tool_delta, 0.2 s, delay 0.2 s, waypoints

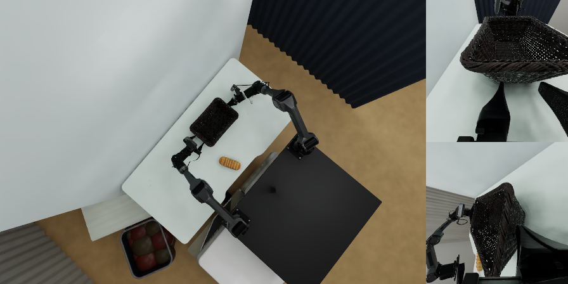R 94 1354 422, -80 43 -42, 20 85 49, 0. L -98 1365 187, 58 47 66, 75 0 -66, 67. Camera 1414, 0 99 13, 100 0 0

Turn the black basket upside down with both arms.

R490489518499500500500 L514502517501500502499
